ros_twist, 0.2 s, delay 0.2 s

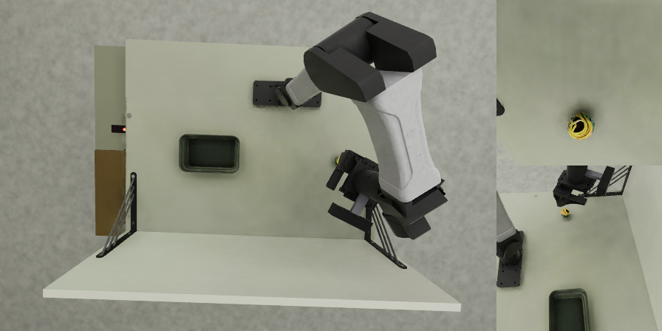R 183 175 99, -2 -1 -100, -42 -91 2, 74. Camera 154 -112 717, 8 1 -100, -4 100 1

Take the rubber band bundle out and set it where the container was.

twist: {linear: {x: 0.002, y: 0.002, z: 0.000}, angular: {x: 0.00, y: 0.00, z: 0.00}}
gripper: {position: 0.074}
